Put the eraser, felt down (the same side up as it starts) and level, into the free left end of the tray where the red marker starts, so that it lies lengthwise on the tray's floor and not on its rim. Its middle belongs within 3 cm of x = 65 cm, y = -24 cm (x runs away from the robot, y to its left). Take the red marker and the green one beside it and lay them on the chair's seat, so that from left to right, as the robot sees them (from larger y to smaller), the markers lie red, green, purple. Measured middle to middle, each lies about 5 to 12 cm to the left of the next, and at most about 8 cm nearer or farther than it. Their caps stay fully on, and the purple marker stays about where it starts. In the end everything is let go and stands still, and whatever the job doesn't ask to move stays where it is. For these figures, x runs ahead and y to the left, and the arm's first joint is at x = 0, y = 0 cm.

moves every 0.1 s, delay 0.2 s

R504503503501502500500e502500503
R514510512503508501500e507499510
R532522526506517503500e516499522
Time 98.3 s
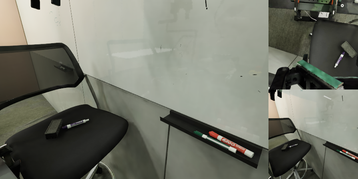C522 R440489359492598480412503548089e395413266

R556536539510528505500e527500536
R581551546513539506500e540502548
R606564546514549507500e552507556
R583549534509538505500e543507545
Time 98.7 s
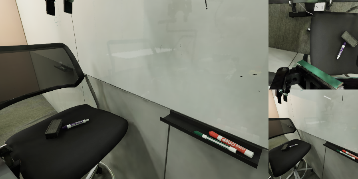C522 R452497367487599491424496565089e400413272

R598555527509544505500e550513547
R617563517510552502500e557519546
R592546512508542501500e544516534
R613560492507547500500e554523535
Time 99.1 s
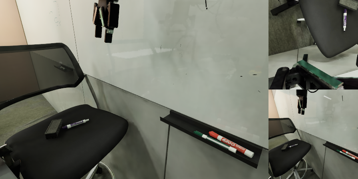C522 R486517374484598512467483593089e415417285

R628570473506555499500e561530533
R600553478505543499500e548525524
R610564456504546498500e554532523
R612567439503550496500e556536519
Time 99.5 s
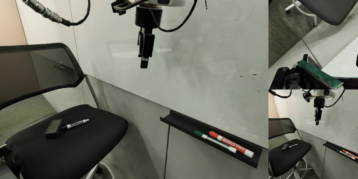C522 R519536364494597523513478597089e430423292

R585549453502539496500e542528514
R583552438501539495500e543532511
R575548436501537495500e540532508
R568543435501535494500e536530505
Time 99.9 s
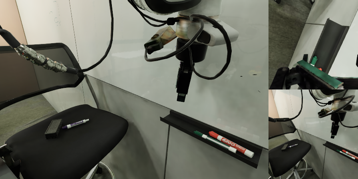C522 R545554345509597523550476583089e443431296

R552534448500527495500e529525504
R532520471500517497500e518517503
R517507493501509498500
R509499505502505499500
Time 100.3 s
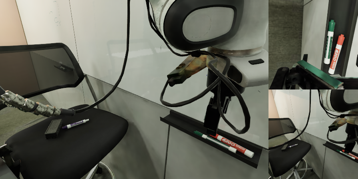C522 R559564327518597518568474569089e450437297

R506495507502503499500
R505496506502502499500
R503498505
R502499504
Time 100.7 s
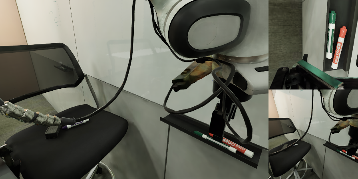C522 R560564328519596518569473567089e451438297

R502500503
R501500502
hold
hold
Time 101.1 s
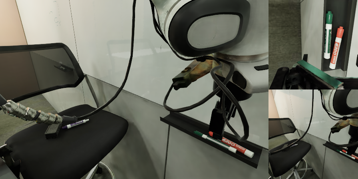C522 R561563329520596519569473566089e451438297

hold
hold
R506505506501502499460
R512509511502503498460
R519514518503504497460
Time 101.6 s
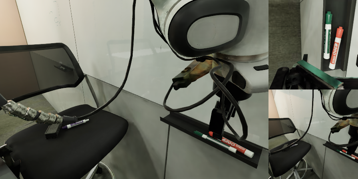C522 R561564329521596520570472566081e452439298

R522518520503504497460
R519515516502503498460
R517516512501503498463
R515515509501502498473
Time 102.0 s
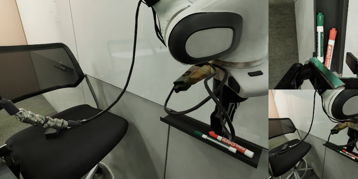C522 R565567335524595521571468563049e455443300

R513514507501502498482
R511513507502502499491
R509510505
R507508503
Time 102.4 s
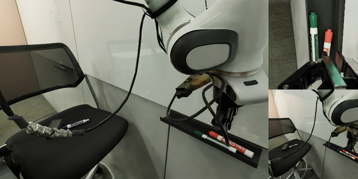C522 R569572337526594521572467560021e458448302

R506507501
R505507500
R505508500
R504507500
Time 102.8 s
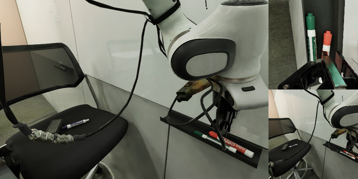C522 R570575338526594522573466560021e459450303

R504505500
R503502499
R503500499
R503499499
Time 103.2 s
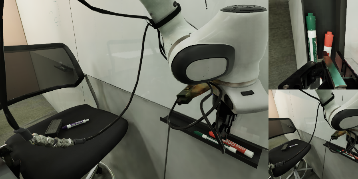C522 R570577339526594521573466560021e460451303

R502498499
R502499499
hold
hold
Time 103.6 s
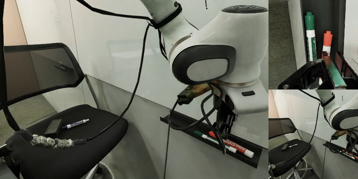C522 R571576338526594522573466559021e460451303

hold
hold
hold
hold
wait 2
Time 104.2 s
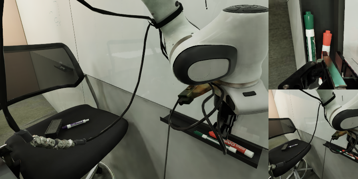C522 R571576338526594522573465559021e460451302

R499502499
R500504499
R500505500
R501506500
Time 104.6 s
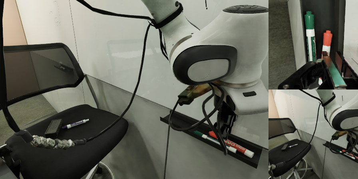C522 R571577338526594522573466560021e461452302

R501506500
R502506501
R502506501
R503506501
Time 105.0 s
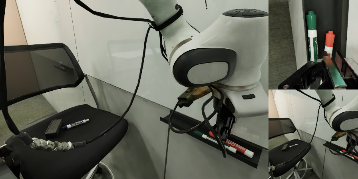C522 R570579338525594522573466560021e461453302

R505505499
R507504497
R508503495
R509502494
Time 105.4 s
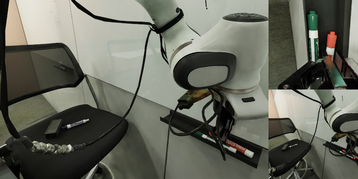C522 R571580338525594522573467560021e462454302

R508503495
R506503496
R504504498
R503505499
